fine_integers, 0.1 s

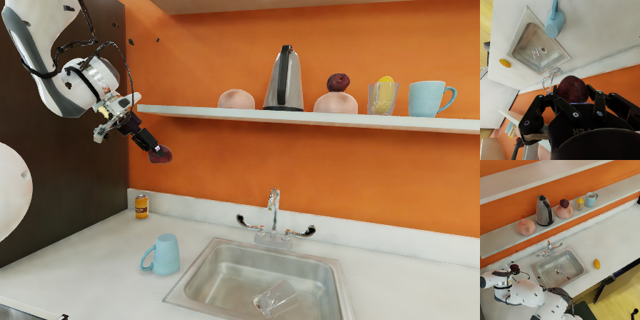R 584 108 452, 39 -54 -74, 65 73 -20, 72. Camera -90 -349 576, 95 25 -16, 27 -96 5
58397,10840,45170,7950,23586,-5589,7193

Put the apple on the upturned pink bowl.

59785,6765,53145,7372,24616,-5267,3176
